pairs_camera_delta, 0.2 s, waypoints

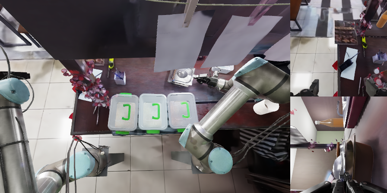R 371 -152 1139, -95 -29 12, 1 36 93, 4. L -542 -86 644, 0 -12 99, 100 -3 0, 88. Camera 1094, 0 -35 -94

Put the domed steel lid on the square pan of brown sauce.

R: position x=-2 y=+0 z=+3 rotation rx=+0.1 ry=+0.6 rz=-0.1 grip=-3 | L: grip=+1
